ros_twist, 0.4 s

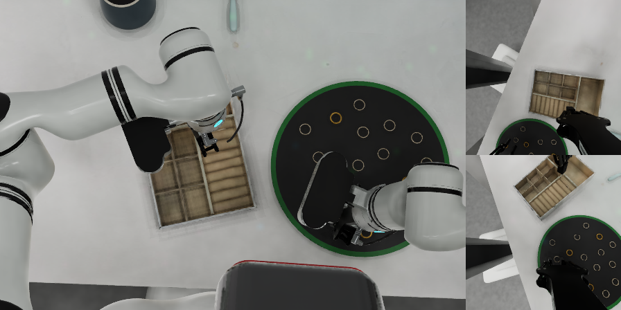R 205 -106 37, 4 13 -99, 94 -33 0, 25. L 302 118 79, 1 -6 -100, 88 47 -2, 1. Camera 76 50 1067, 20 2 -98, 10 -99 0

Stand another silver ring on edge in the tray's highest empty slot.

right_twist: {linear: {x: 0.014, y: -0.020, z: -0.017}, angular: {x: -0.30, y: 0.09, z: -0.03}}
right_gripper: {position: 0.024}
left_twist: {linear: {x: 0.016, y: 0.005, z: -0.023}, angular: {x: 0.24, y: -0.25, z: -0.32}}
left_gripper: {position: 0.000}
